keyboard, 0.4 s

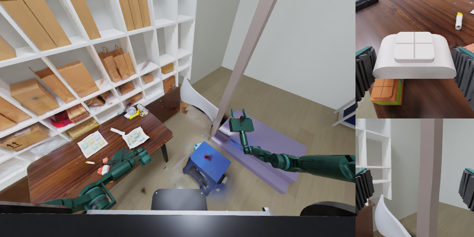R 457 647 613, 1 -33 94, 100 -1 -1, 80. L -471 795 230, -83 52 -21, -19 10 98, 64. Base. Camera 891, -1 77 64, 100 1 0

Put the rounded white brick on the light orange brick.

L> a1 f26 s50 i5 j2 x6
